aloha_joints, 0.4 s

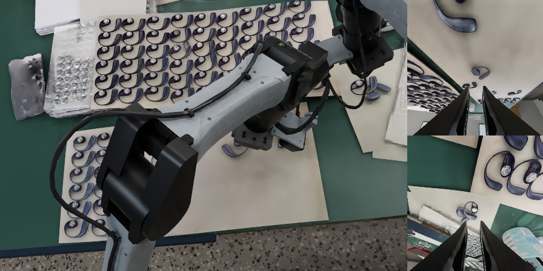R joints 8 124 104 -72 8 -96, 408 -216 70, -3 -15 -99, 97 25 -6, 24. L joints -46 127 102 -77 -21 56, 307 22 62, 12 39 -91, -97 25 -2, 24. Camera 7 -22 732, 41 16 -90, -4 -98 -20
[-0.794, 2.216, 1.778, -1.344, -0.363, 0.984, 0.25, 0.142, 2.173, 1.807, -1.251, 0.142, -1.681, 0.24]

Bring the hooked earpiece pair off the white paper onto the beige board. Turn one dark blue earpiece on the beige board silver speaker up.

[-0.768, 2.270, 1.814, -1.395, -0.330, 0.878, 0.24, 0.142, 2.173, 1.807, -1.250, 0.142, -1.681, 0.23]
